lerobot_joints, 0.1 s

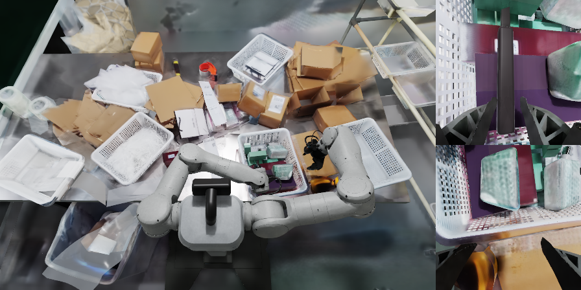R joints 76 -24 -101 -87 33 -14 68, 326 -467 197, -1 20 -98, 100 1 -1, 82. L joints 17 -105 13 -90 -149 -31 75, 259 -246 99, 31 -20 -93, 12 -96 25, 32. Camera -160 -40 1326, 46 2 -89, 0 -100 -2
{"right_j1.pos": 75.5, "right_j2.pos": -23.5, "right_j3.pos": -101.2, "right_j4.pos": -87.1, "right_j5.pos": 32.8, "right_j6.pos": -13.8, "right_j7.pos": 68.1, "right_grip.pos": 99, "left_j1.pos": 17.3, "left_j2.pos": -105.0, "left_j3.pos": 12.5, "left_j4.pos": -90.3, "left_j5.pos": -149.2, "left_j6.pos": -30.7, "left_j7.pos": 75.1, "left_grip.pos": 39}

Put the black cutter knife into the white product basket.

{"right_j1.pos": 75.5, "right_j2.pos": -23.5, "right_j3.pos": -101.2, "right_j4.pos": -87.1, "right_j5.pos": 32.8, "right_j6.pos": -13.8, "right_j7.pos": 68.1, "right_grip.pos": 99, "left_j1.pos": 14.2, "left_j2.pos": -102.1, "left_j3.pos": 10.0, "left_j4.pos": -96.2, "left_j5.pos": -150.0, "left_j6.pos": -31.6, "left_j7.pos": 77.6, "left_grip.pos": 39}
